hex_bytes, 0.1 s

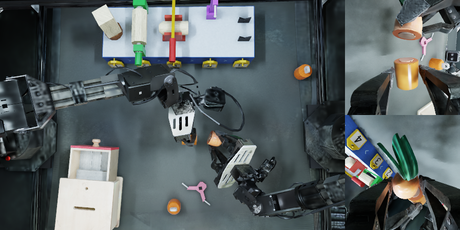R 71 780 -3, -39 63 68, -36 57 -74, 38. L 3 779 5, 29 75 -59, 2 -62 -79, 36. Camera 868, -6 99 8, 100 6 0

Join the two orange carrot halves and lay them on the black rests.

7DC7F281E80A7A16D48D180080080080080080098E
